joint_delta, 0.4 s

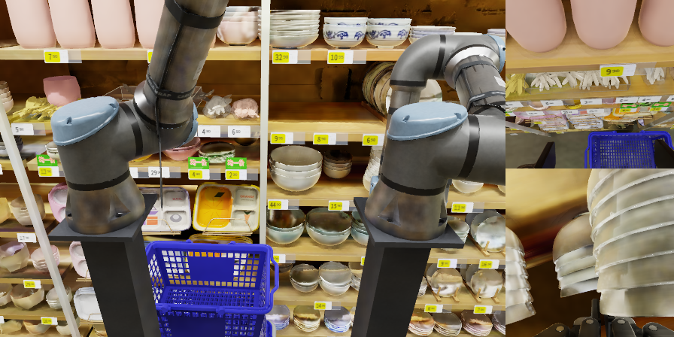R joints -106 -166 -112 76 103 191, 588 -550 -117, 93 -3 -37, 14 95 27, 8. L joints -45 -52 -109 -86 71 42, 371 363 440, 49 2 -87, -2 -100 -3, 88. Camera -575 -18 399, 90 3 -44, 3 -100 0

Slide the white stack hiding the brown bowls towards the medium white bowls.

R482504507492516492492 L500500500500500500501
